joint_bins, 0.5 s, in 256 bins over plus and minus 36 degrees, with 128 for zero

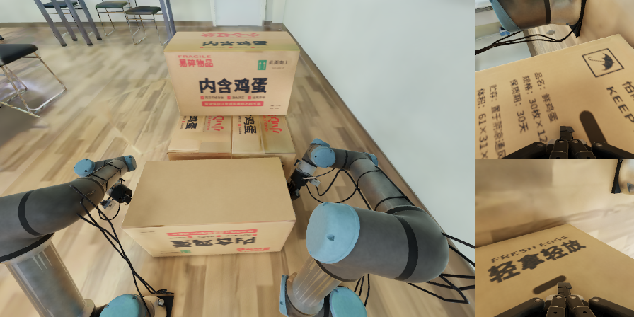R joints 74 -82 104 -74 -71 -105, 393 -230 193, -47 47 -75, -85 -1 52, 0. L joints 106 -59 92 -46 -132 97, 379 411 186, -50 -85 -18, 34 0 -94, 0. Camera -46 -5 973, 68 -2 -73, -3 -100 0

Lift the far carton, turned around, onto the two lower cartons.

129 124 121 139 128 129 0 127 122 125 137 127 128 0
